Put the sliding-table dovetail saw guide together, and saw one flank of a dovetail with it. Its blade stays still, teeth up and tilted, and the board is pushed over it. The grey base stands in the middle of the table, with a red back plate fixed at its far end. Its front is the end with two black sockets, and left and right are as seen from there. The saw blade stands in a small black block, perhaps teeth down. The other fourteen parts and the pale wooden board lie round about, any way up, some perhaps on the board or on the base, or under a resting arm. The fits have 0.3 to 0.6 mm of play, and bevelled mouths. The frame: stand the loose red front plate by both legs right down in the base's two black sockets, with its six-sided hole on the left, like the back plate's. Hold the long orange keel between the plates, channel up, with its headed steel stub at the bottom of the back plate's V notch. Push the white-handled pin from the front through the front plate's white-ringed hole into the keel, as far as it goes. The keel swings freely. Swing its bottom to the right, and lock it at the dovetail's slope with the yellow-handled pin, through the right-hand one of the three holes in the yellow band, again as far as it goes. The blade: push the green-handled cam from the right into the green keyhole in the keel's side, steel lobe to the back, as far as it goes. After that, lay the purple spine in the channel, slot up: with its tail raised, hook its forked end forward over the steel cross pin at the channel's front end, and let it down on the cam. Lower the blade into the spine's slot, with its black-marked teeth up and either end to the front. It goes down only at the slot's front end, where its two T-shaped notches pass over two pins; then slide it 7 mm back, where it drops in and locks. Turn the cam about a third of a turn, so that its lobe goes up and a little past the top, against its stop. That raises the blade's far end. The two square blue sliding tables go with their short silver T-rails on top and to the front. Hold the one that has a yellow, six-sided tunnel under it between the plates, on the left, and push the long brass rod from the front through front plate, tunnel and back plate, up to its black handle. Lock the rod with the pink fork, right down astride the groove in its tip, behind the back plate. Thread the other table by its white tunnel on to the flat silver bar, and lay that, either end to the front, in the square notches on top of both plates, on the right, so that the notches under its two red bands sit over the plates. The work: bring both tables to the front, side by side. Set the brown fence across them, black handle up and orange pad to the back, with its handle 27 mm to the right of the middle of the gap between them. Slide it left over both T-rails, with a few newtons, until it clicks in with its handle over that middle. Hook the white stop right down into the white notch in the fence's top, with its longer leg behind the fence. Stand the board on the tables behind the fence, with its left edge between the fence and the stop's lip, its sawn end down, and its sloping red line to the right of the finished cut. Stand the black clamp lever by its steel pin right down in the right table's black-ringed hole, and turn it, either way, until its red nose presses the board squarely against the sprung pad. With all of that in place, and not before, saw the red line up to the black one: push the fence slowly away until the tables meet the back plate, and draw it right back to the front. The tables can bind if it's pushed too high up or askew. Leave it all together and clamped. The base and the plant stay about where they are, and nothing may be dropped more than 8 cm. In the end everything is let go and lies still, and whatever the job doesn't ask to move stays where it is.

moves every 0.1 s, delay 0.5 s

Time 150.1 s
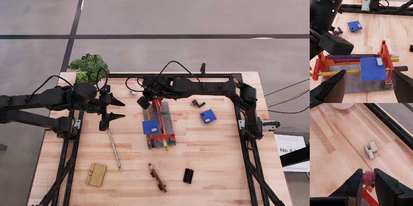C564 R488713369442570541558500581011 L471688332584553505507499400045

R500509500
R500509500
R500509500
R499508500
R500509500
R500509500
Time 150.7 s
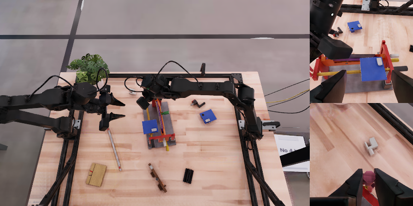C564 R488716370444573540560501580011 L471688332584553505507499400045

R499509500
R499509500
R500509500
R500508500
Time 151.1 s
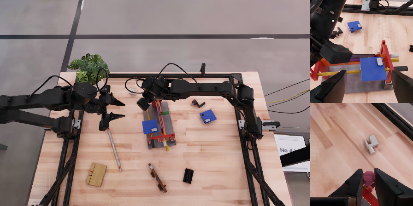C564 R488719370444573541560501580011 L471688332584553505507499400045

R500508500
R500504500
hold
hold
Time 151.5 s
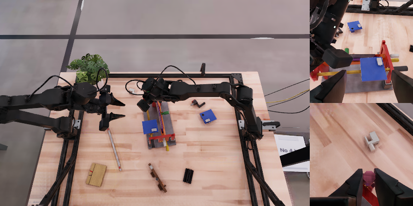C564 R488723370444573541560501580011 L471688332584553505507499400045

hold
hold
hold
hold
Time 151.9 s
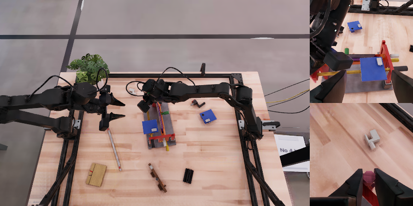C564 R488725370444572541560501580011 L471688332584553505507499400045

R500500500500500499514 L500510501504503504484
R500500500500500499512 L500517503507505507484
R500500500500500500510 L497539504513514515490
R499498500 L494555507518520520500
R502496498 L486565507518526523500
R504494497 L481565505515528524500
R508490494 L475563502510532522500
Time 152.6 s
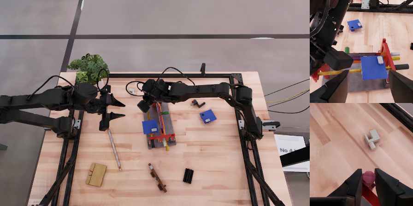C564 R488725370445573540560501580017 L471690332583555505505502400035

R511486492 L470561499507535521500
R518486501501498496540 L464555495500537516500
R524487512501495492540 L460550491496538514500
R540490526501491486540 L463538487491533508500
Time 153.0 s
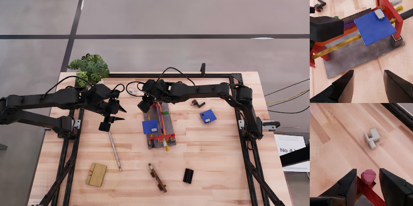C564 R488725369444573540559501580022 L467711335565576497473520406030

R551492532501487482526 L467529485490528504500
R559501531500484481514 L478517489491518501500
R562509527499483482500 L486510492494512500500
R564514520497482484500 L494503497497504500500
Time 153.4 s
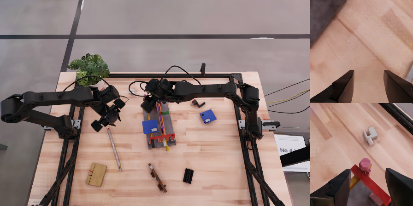C564 R494720368446574540558498581044 L453734334536590477427512433030

R564516514494482486500 L498501498
R566518506493481489500
R566518500491481492500
R566517492490480496500
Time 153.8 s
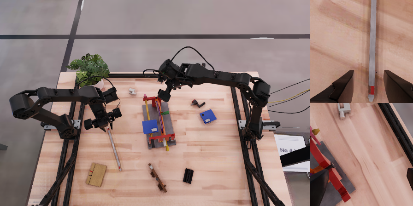C564 R511717379457584532543488589079 L442744330520588457408501460030

R565516486490480499500
R562516477489480504500
R560515472489480509500
R553517463491481516500
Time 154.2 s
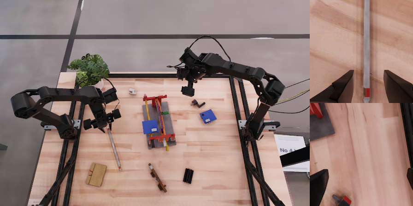C564 R541724385468594512513492599080 L441745329518587454407500463030

R548519457493483522500
R533526459497488523500
R522531465501492522500
R511526476502496515500
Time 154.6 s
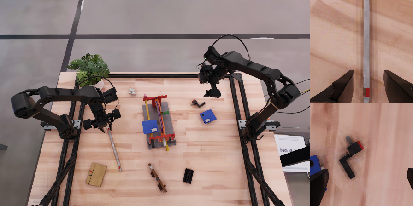C564 R566730378466593489486507599080 L441745329518587454407500463030

R505516485502498510500
R502507494501500504500
R501502499
hold
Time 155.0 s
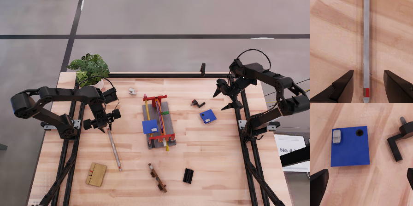C564 R583738362444578472464507593080 L441745328518587454407500463030

hold
hold
R495504498 L501506497
R490508497 L503511494
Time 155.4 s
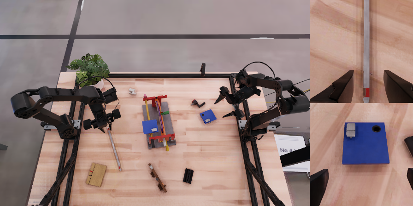C564 R585744357435571473461499592080 L441745328518587454407500463030

R485513494499500500500 L504517490
R483515494 L504520488
R485514494 L504518490
R488511496 L503515492
R493508497500501501500 L503509495
R496505498 L501506497
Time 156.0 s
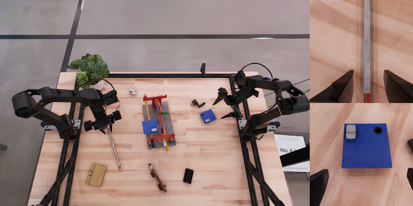C564 R583746355435571473461500592080 L441748327518587454407500463030

R498502500 L500503499
hold
hold
hold
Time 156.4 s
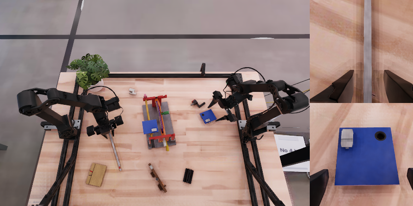C564 R577751353435571473461500592080 L443754323519587454407500463030

R500500500500500500460 L500501500500500500471
R500500500500500500460 L500501500500500500471
R500500500500500500460 L500501500500500500484
R500500500500500500460 L500500500500500500493
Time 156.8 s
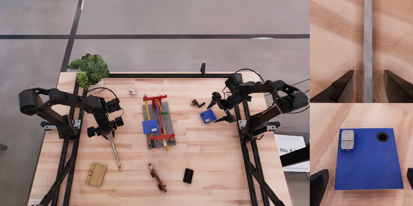C564 R577752353435571473462500592080 L443755323519587454407500463030

R500501499500500500460 L500501500499500500493
R500500500500500500460 L500501500500500500493
L499496499
L499492500
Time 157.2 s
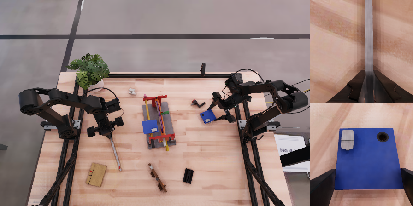C564 R577752353435571473462500592064 L443756323519587454407500463008

L500484501
L501477501
L505471505501499498493
L508469508502497497493
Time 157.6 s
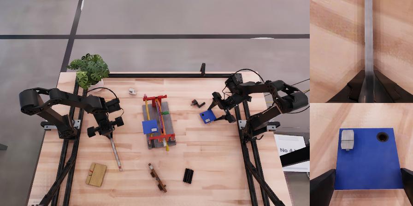C564 R577752353435571473462500593064 L443755323519587454407500462008

L511458517505494496493
L513447523507491494493
L508440524508488494493
L503438522508488494493
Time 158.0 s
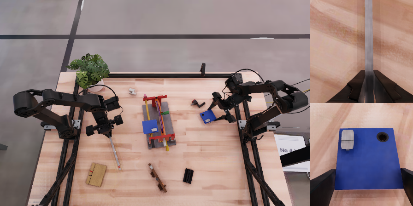C564 R577752353435571473462500593064 L443749323519587454407500462008

R500496500 L499438522509482494493
R500492500 L498438522509476494493
R500483501 L511454523506466494493
R500476500 L524469525503460493493
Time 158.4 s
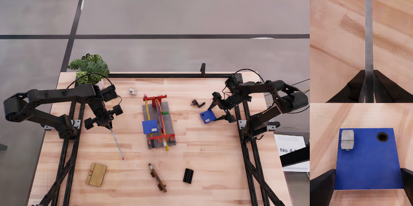C564 R577752353435571473462500593064 L447731330528588462412509454008

R494478509501502498490 L538486521498459491493
R487483518502504497490 L544494517495460488493
R475485532504509497490 L549500509490462485493
R465484540505512497490 L550501503487462482493
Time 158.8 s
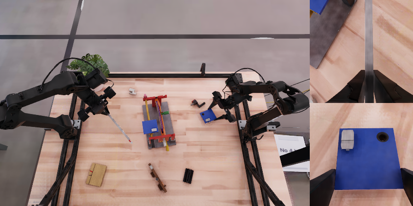C564 R577750353435571473462500593064 L449707339543589483429522433008

R459482540505514499490 L549503495484465479493
R456479536504513502490 L547504490482467476493
R454475530503513504490 L542503485479469475493
R453473526502513506490 L537502480476471474493
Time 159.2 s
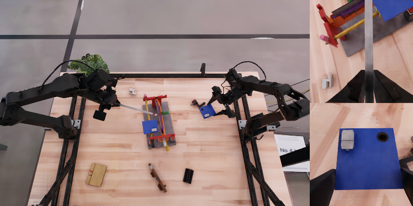C564 R573742358436573477465499594064 L464702346556582510479525406008

R452470520501512509490 L531501476473474473493
R452468516500512510490 L527502474472477473493
R453465512499511511490 L521502472471480473493
R453463508497511513490 L517502471470481473493
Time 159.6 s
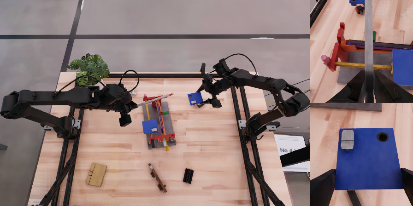C564 R557735373434575493483494598064 L483704344570567524531502405008

R455463504496509514490 L510502471468483473493
R457464500495508514490 L506501472467485473493
R467472494496505510490 L502501475469489477493
R477479491497504507490 L500501478472491480493
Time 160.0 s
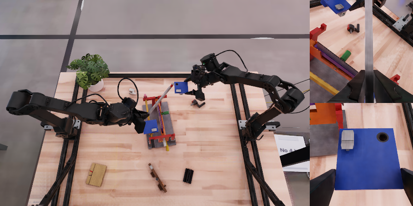C564 R537723381426567506501492600064 L495705334581549531554455429008

R486489484499502503490 L499500485481494486493
R491494480 L498500491488496490493
R494497480 L499500497495498496493
R494497482
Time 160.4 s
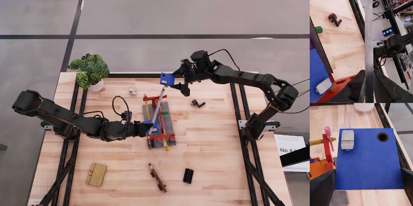C564 R520710382416553513514498599064 L499706322589531534541414471008

R496498487
R498498492
R499499496
hold
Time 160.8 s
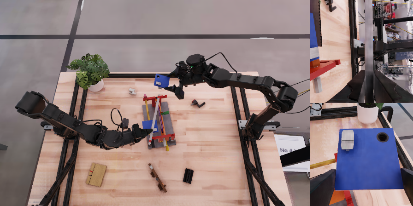C564 R514706376415550514517500599064 L499706317591523535526404496008

hold
hold
hold
hold
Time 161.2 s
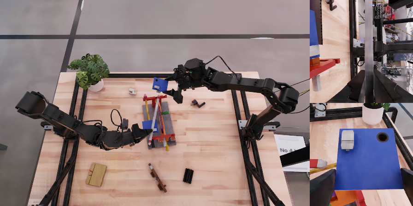C564 R512705371415550515517499599064 L499706317591523535526403497008

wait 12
R501501498499500500490
R501502497498500500490
R501503497
R501501497498499500490
R501501496
R500499495
R500500496
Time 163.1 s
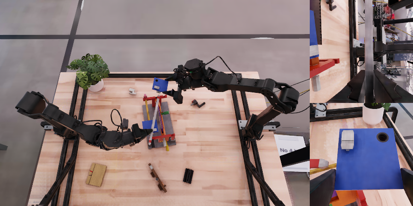C564 R512705371415551515517500599064 L499706317591523535525403497008

R500500496
R500500497
R499499497
R499499497
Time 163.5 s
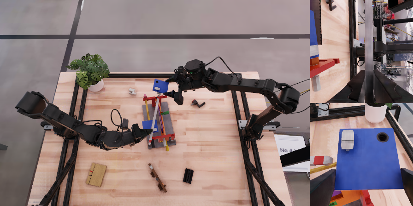C564 R513706369415551513516502599064 L499706317591523535525403497008

R500500496
R499499496
R499499497
R499500496
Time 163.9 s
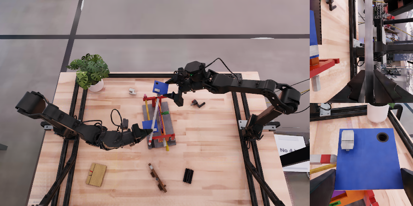C564 R513706368415551512516502599064 L499706317591523535525403497008

R499500495
R500500496
R500500496
R500500497
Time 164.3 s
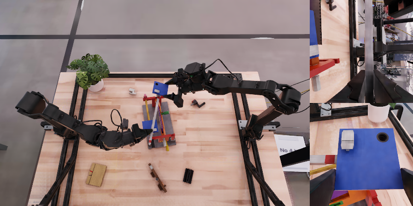C564 R512706366415551513516502599064 L499706317591523535525403497008

R499500497
R499501496
R499500495
R499500495
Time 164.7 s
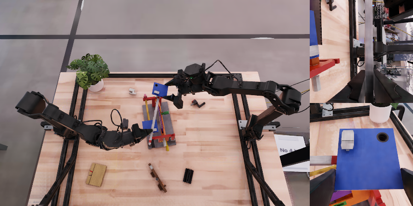C564 R512706365415551513516502599064 L499706317591523535525403497008

R500500497
R500500496
R500501496
R499501495
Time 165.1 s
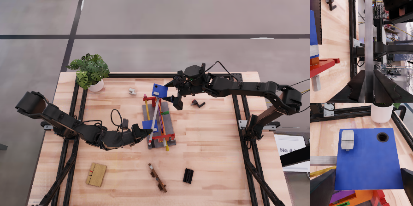C564 R512706363415551513516502599064 L499706317591523535525403497008

R499500496
R500500497
R500500497
R500500497
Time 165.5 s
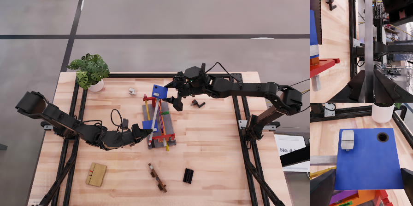C564 R512706362415551513516502599064 L499706317591523535525403497008

R499500496
R499501495499500500490
R499500497
R500500497
